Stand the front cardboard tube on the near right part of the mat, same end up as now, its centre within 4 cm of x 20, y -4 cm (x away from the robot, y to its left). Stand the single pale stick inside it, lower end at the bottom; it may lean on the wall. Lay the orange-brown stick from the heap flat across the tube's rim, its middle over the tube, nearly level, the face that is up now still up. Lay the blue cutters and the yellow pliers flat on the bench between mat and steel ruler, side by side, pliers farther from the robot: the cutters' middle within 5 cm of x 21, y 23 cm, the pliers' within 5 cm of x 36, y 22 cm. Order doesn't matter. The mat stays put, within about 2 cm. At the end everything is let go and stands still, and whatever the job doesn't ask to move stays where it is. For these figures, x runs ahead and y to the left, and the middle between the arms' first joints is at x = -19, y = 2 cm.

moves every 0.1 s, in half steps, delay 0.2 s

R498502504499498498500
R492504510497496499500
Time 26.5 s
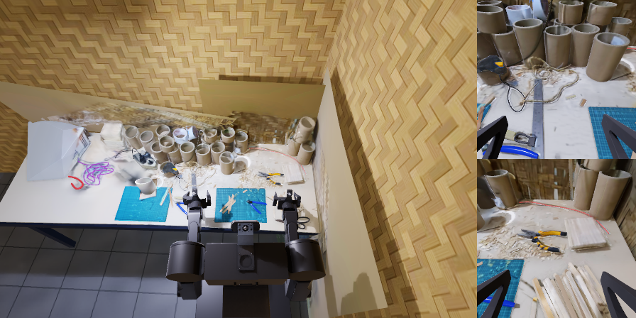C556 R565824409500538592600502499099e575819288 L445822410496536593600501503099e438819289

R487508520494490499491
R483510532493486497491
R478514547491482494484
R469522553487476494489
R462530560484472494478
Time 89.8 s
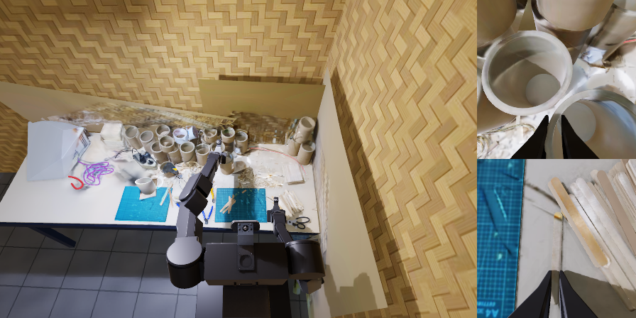C556 R553860393501585553600499500009e588816299 L473832476511576563599499483013e442769376

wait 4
L501498497
R502498496 L501494494
R501498494 L504484491
R502498492 L501476490
R502496485 L504462483
R500494478 L509450480506504498490
R501490476 L525446465508512497490
R503484479 L534450452506514498490
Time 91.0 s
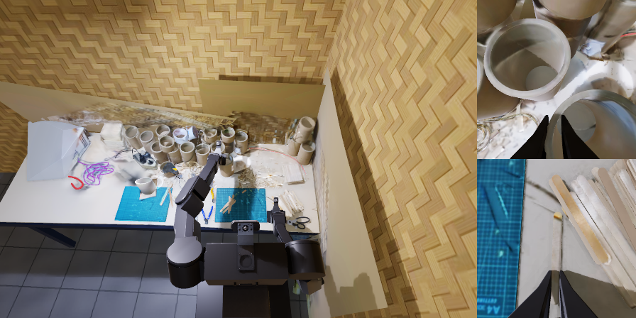C556 R552860391500585552600500500009e588816298 L473829471511578562599499484013e436773373

R505476485 L543458444506518498490
R508472490 L549466443507520500490
R510474494 L541472453507516500490
R512474497507498496500 L542478450504516500490
R512472497510498496500 L541482445504518500490
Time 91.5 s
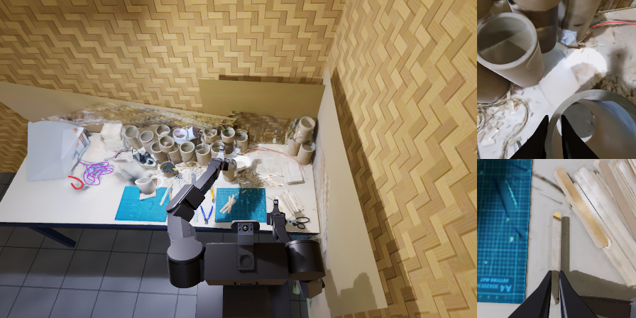C556 R551856388499585552600502500009e589816295 L481824457518577561596499472013e427778366

R511468498511498495500 L544482439504520500490
R511478498507500496500 L529486463504512500490
R509478504510498496500 L530484465504512500490
R509472506517498496500 L530486455504514500490
R510468505518498495500 L542482440504518500490
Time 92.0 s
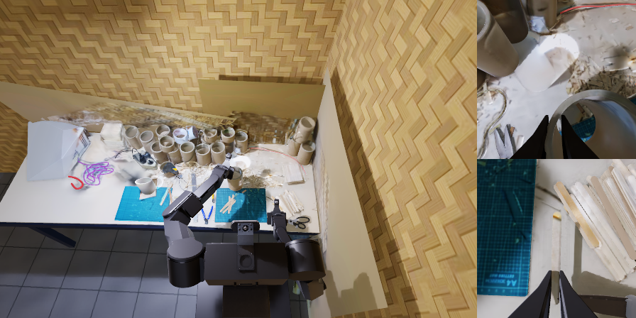C556 R552852388499583556600501500009e589816293 L488825446525578558593498462013e423782362

R509480499510498496500 L528490458503512501490
R512480504514496496500 L531488459504512500490
R514476510521496496500 L531486452504514500490
R513476506523496495500 L541482438503520498490
R510486501514498496500 L530490457502514499490
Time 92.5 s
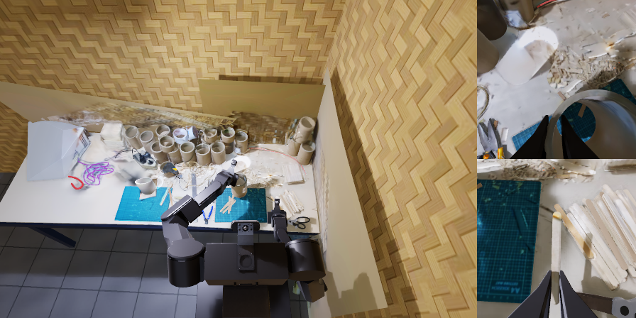C556 R552846391499573569600500502009e590815291 L497823433532577556587499451013e421785359

R509484504514498496500 L526490460503512501490
R511478510523498495500 L530488455506514501490
R513476509526496496500 L541486438504518500490
R513478506527496494500 L546496431502518499490
R516476511532496494500 L544498434502518499490
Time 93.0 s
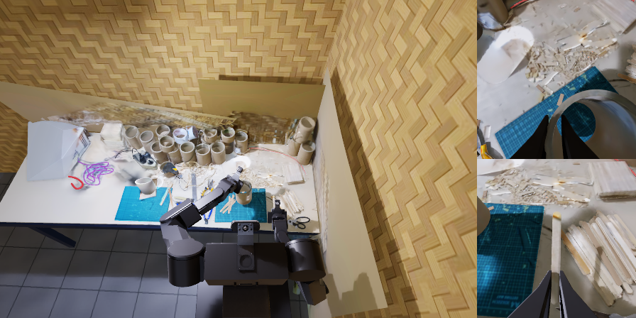C556 R551841393497559581600499504009e591815288 L505824421538577551580499441013e420787356

R514484508520498494500 L532494454503514498490
R520488509522498493500 L529500460503512498490
R521480515533498493500 L527506461502512499490
R523484514533498493500 L523516466502510499490
R520488513531498492500 L516518480503506498490
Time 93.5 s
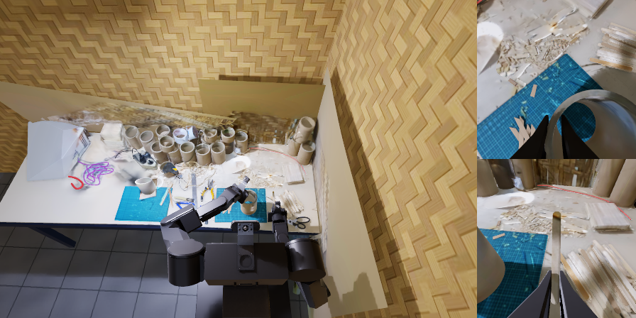C556 R551832397494533594600497507009e592814286 L512827408543578546573499432013e421790353

R519484514532496491500 L507516493
R520482516535496492500 L501516502
R522482519535498492500 L500512507
R521482522533498493500 L500510507
R519476526535498492500 L502504506
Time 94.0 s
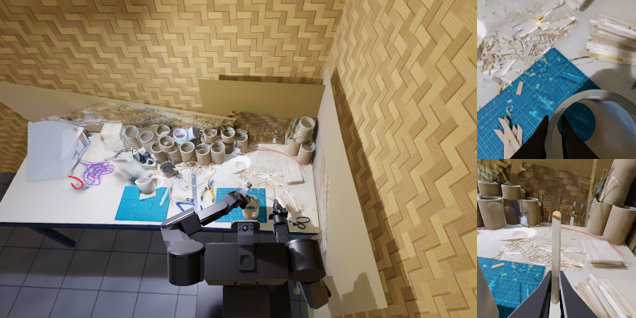C556 R552826400491501600599493509009e593814287 L514831405546577545571499430013e421792352

R517474527536498494500 L500502504
R515478524535498492500 L500502504
R512482523532498494500 L500502504
R512490519518500495500 L500502504
R511494517515500498500 L500502504501500502521
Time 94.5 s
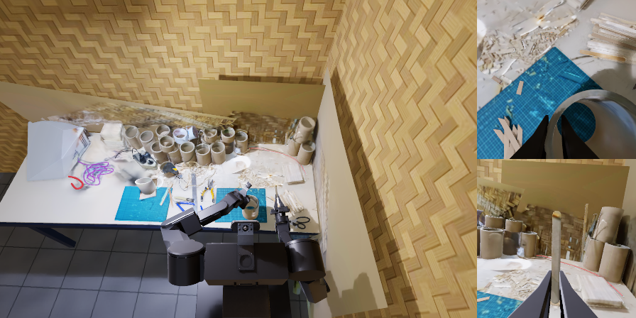C556 R553818404487469594599486509009e592814292 L514831405546577545571499430013e421792351

R506488513519500497500 L500502504501500502521
R505490516517500496500e486506519 L500502504501500502519
R502492515511500498500
R503492512512502500500
R502490511516500499500
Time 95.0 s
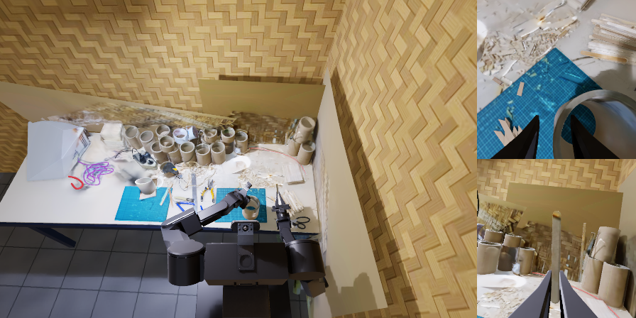C556 R555815407485457589598484509009e592815296 L514831405546576546571500430033e421792352

R501492513511500498500
R502496511506500498500
R502496506506500498500
R502498506
R500496507
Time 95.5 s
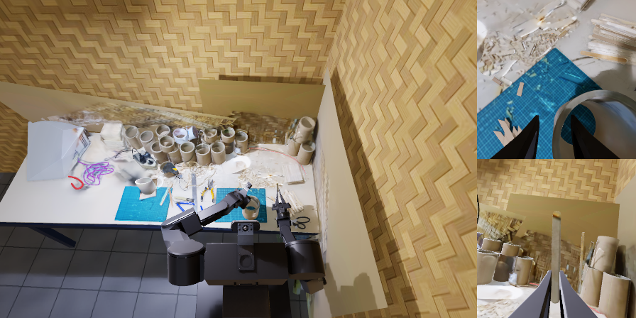C556 R555814408484449584598483509009e591815299 L514832405546576546571500430033e422792352

R500496504
R500496504
R500496504
R500498504
hold
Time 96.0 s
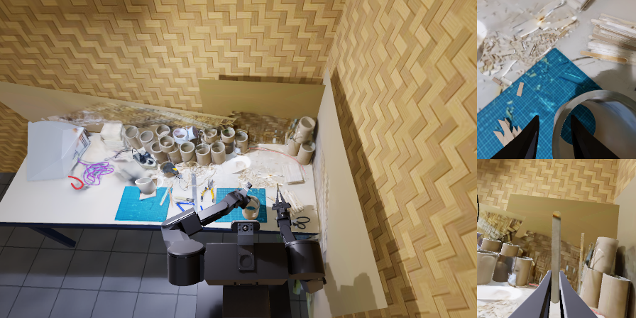C556 R555813408484449584598482508009e591815299 L514832405546576546571500430033e422792352

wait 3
L500496500
L500492500
L502480499
L503468498
L513446499501506497500
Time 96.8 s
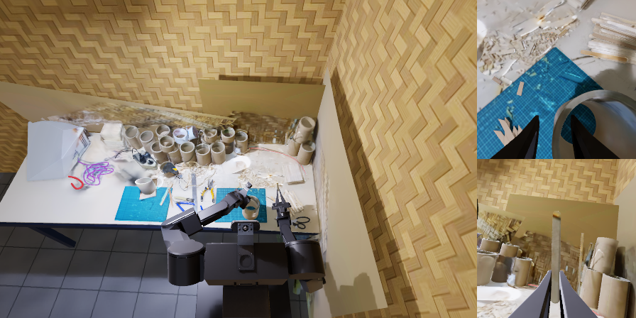C556 R555813408484448584598482508009e590815299 L514832405544577545571500430033e422792352

L524428501504510495500
L538412507505518492500
L549410502502524492500
L559406507505528492500
L568406506505532492500
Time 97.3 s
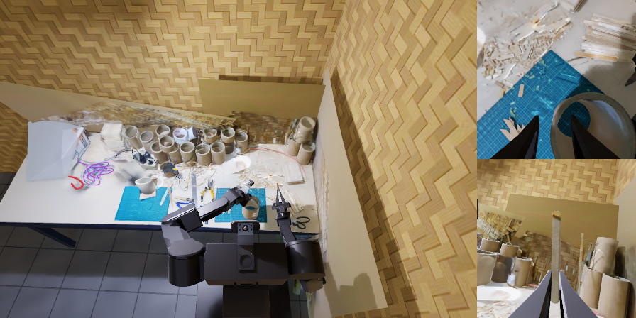C556 R555813408484448584598482508009e590815299 L517822405547579539564500423033e423787358

L570412510505534492500
L569420515504536495500
L566428517502534496500
L567428519502530496500
L564440514501526497500
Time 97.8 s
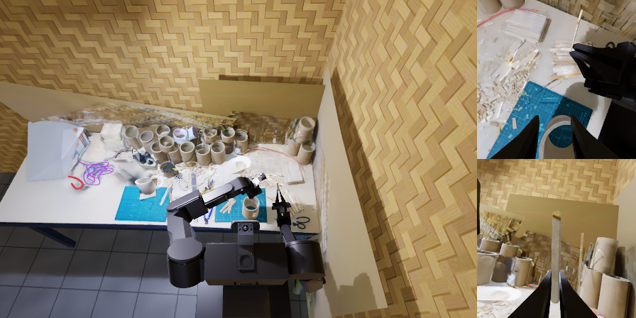C556 R555813408484448584598482508009e590815299 L533805406559577523536500407033e431777369

L560450512501524497500
L543466508499516498500
L529478508499506498500
L520484502499504498500
L519484497501506497500
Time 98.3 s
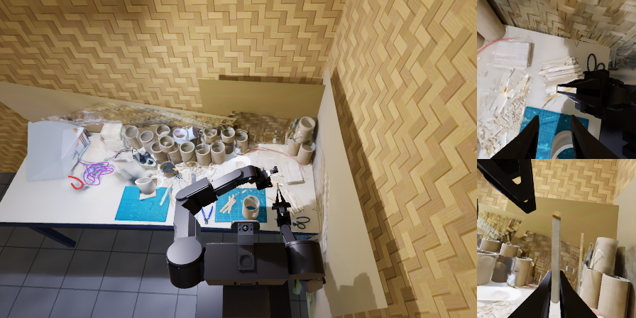C556 R555813408484448584598482508009e590815299 L545796408563577513520500402033e440768377

L521480496501506497500
L521482496
L521484496
L516486495
L511486495
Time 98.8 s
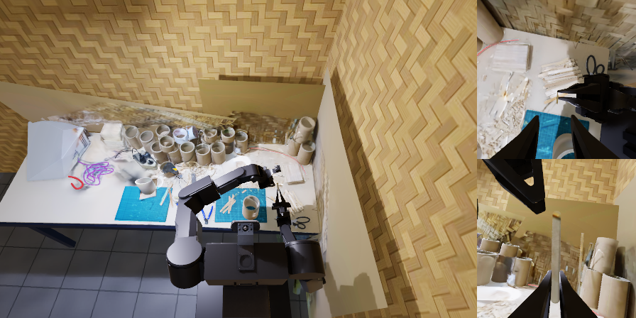C556 R555813408484448584598482508009e590815299 L548796408562577511518500402033e443766378

L508486497
L508486497
L507486496
L505490497
L503492498
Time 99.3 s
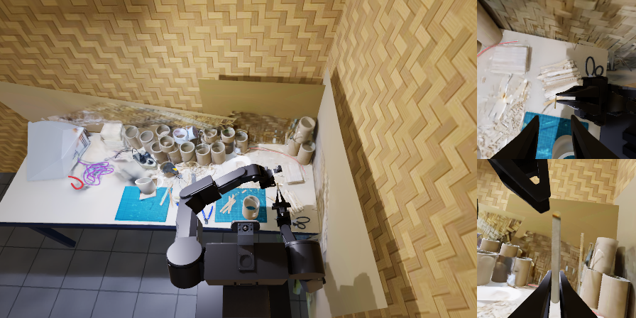C556 R555813408484448584598482508009e590815299 L549795408563577511517500401033e444766378

L503496498
L502496499
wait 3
L502502499
L504506500
L509514499
L512522500
L508524502
L503528505
L502528506
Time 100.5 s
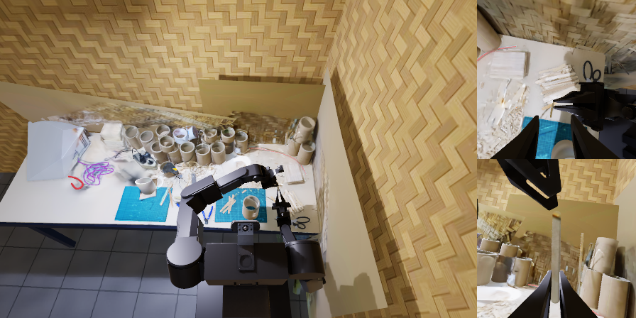C556 R555813408484448584598482508009e590815299 L551794407564576510516500401033e446766378

L505528504
L504528502
L503528501
L501530502
L498528501
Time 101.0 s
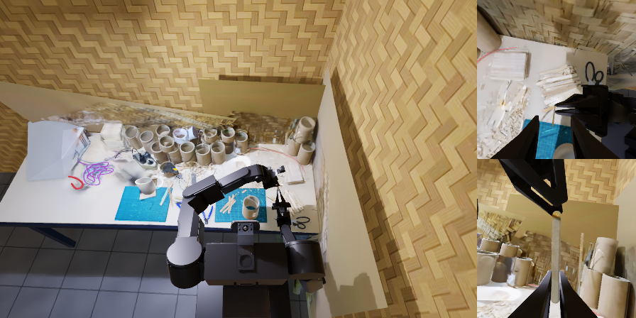C556 R555813408484448584598482508009e590815299 L553796408564576511516501401033e448766379

L497524499
L496522500
L496520500
L496520500
L496520500
L497516499498500501466
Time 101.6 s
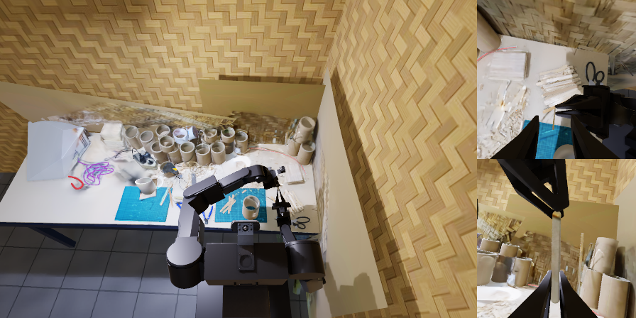C556 R555813408484448584598482508009e590815299 L553797409564576511517501401033e448767379

L497508499500502500466
L498504501500500500480
hold
hold
hold
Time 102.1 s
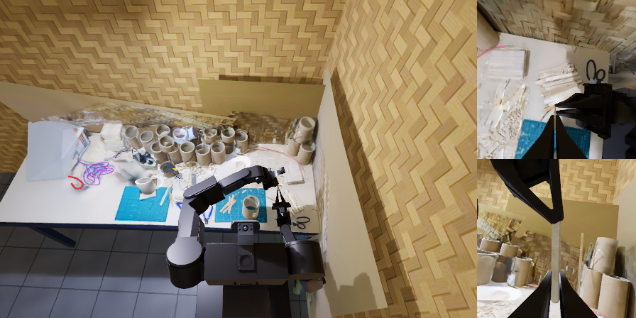C556 R555813408484448584598482508009e590815299 L553799408564576511516500401001e448767378

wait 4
R500500500500500500522
R500500500500500500522
R500500500500500500514
L499494503
L499494503
L499494503
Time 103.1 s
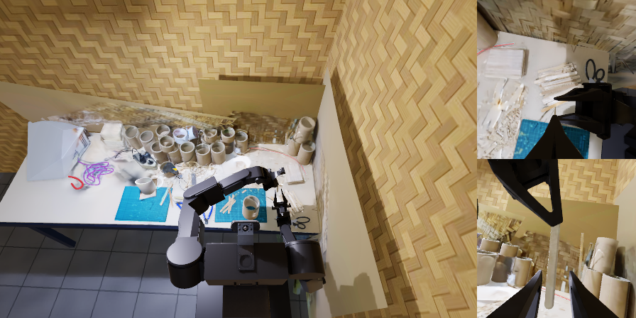C556 R555813408484448584598482508029e590815299 L553800408563577510516500401000e448768378

L501494502
L501496502
L501496502
R500502500498500501500
R500504500497500502500
R502510496492498505500 L500498500
R504516495488498508500 L499496503
R508520490485498510496 L500492504
R512526485483496511500 L499490506
R513528483480496510495 L495484508
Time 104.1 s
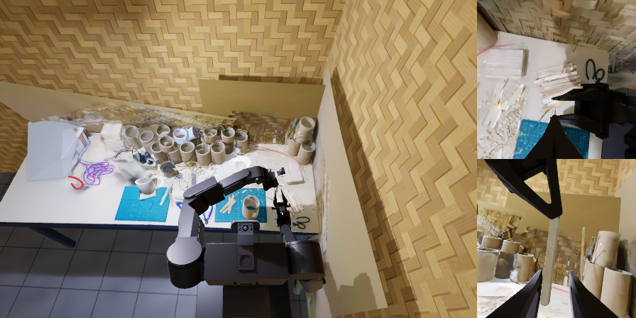C556 R555816410485454588599487510029e590815298 L553800408564577510516500401000e448768378

R515528486479496508500 L493478512499498503500
R516518485485496507500 L481478507499494506500
R519516488489498505500 L471478499499490506500
R517512489491498501500 L456484483496488509500
R513508491493498500500 L444490472496486512500
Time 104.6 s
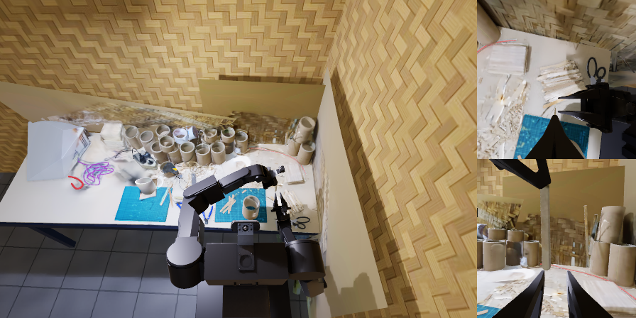C556 R556823408486467593599499514024e591815295 L550798409560579512520499402000e446767378

R515502490 L439496463494484513500
R513498491 L436502455495484515500
R512500492 L453506459496490512500
R512500492 L460504466498492508500e466484498
R512500492 L463504471498492508500e469474503
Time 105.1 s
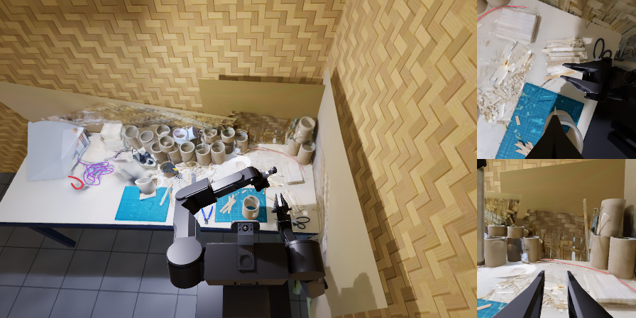C556 R556824407486469594599500515024e592815294 L535797404546587516536498407000e438767376

R510500494 L457508470499494513500
R505500497 L471494485500496507500
L483494485500498504500e484470508
L481498488500496504500e485462510
L476496489502498506500
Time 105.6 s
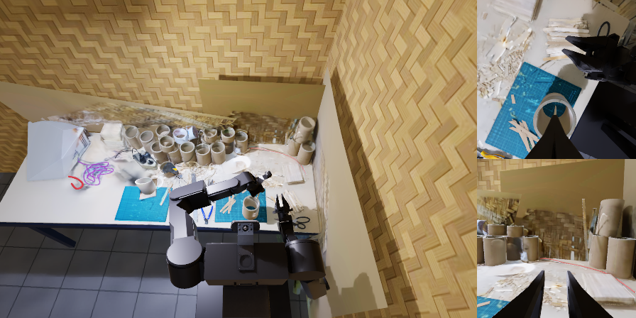C556 R557824407486470594599499515024e593814293 L528800399539591516544497410000e433765376

L481498488500498504500
L486502485499498506500
L489500490e492464510
L489500490e490458511
L481494496502500506499
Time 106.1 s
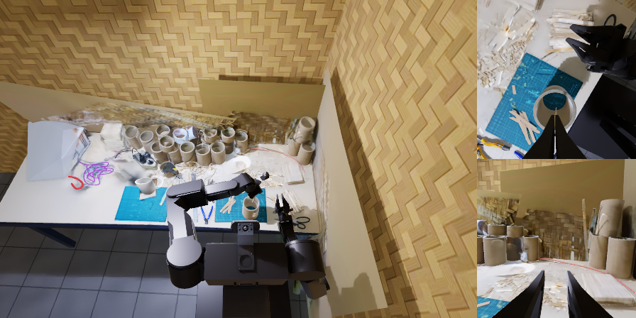C556 R558824407486470594599499515024e593814293 L525801397536592516547497412001e431760377

L485496495
L494500494
L497498495e498484504
L497498495e498484504
L493496497
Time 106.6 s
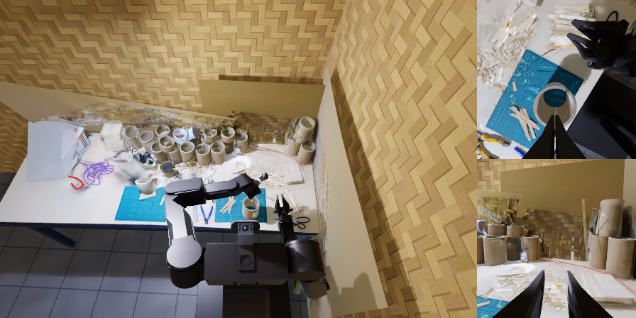C556 R558824407486470594599499515024e593814293 L524800397534593517548499412001e430756378

L494496499
hold
hold
hold
hold
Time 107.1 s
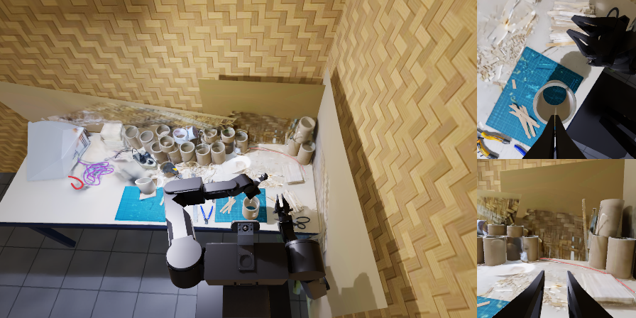C556 R558824407486470594599499515024e593814293 L523800396533593517547499412001e429755379

hold
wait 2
L502512499
L504522500
L506550501
L508572502
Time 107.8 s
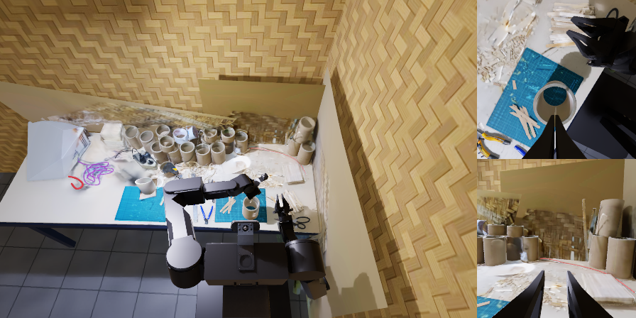C556 R558824407486470594599499515024e593814293 L523801396534593518547500412001e430755378

L504592502e516538492
L502596499e516540492
L504570502
L506568501
L507568500
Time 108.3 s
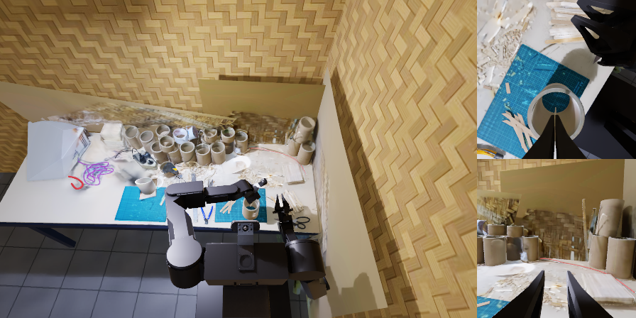C556 R558824407486470594599499515024e593814293 L523816397533593518547500412001e431760377

L505564497
L502556496
L507544500
L506542498
L505538497
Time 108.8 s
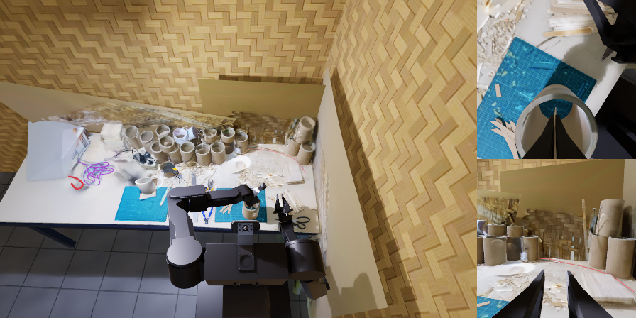C556 R558824407486470594599499515024e593814293 L523827397534592518547500412001e432765376

L505534497
L506528498
L506528498
L508528497
L505524497
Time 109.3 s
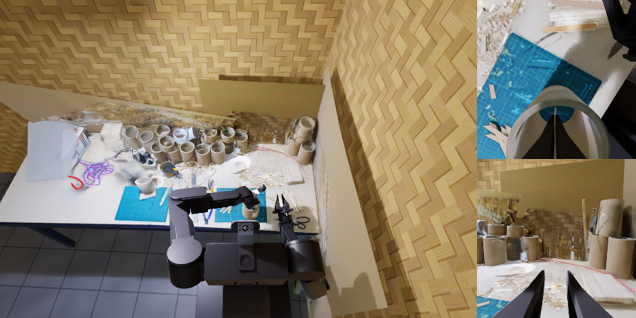C556 R558824407486470594599499515024e593814293 L523832397534592518548500412001e433768375

L507520496
L508520497
L507518496
L507516496
L505512497500500500514
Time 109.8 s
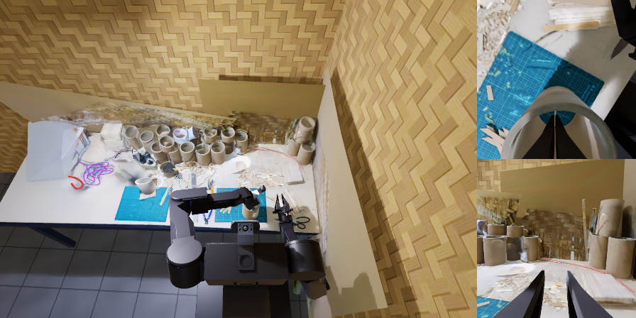C556 R558824407486470594599499515024e593814293 L523834397533593518548500412001e434769375

L505512497500500500510
L505512497498500501508
L505512497
L505508497
L504504500
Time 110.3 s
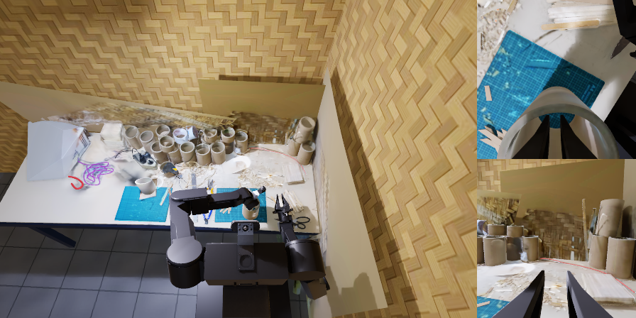C556 R558824407486470594599499515024e593814293 L523836397533593518548500412011e434769374

hold
hold
hold
hold
L500494500
